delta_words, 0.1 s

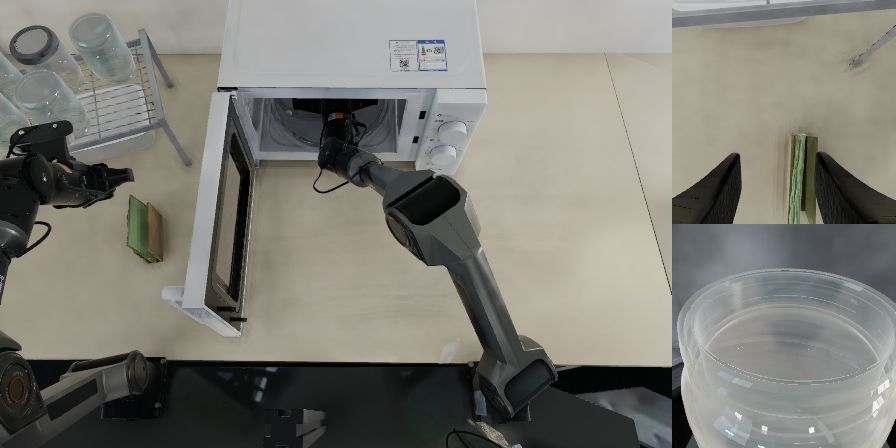R -18 759 630, -6 22 97, 100 0 6, 99. L -407 680 346, -10 90 42, 98 1 22, 41. Camera 866, -2 93 38, 100 2 0

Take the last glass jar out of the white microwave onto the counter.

R right 0 close 1 L right 16 down 17 near 17 tipnear 6 cw 1 tipright 1 close 1
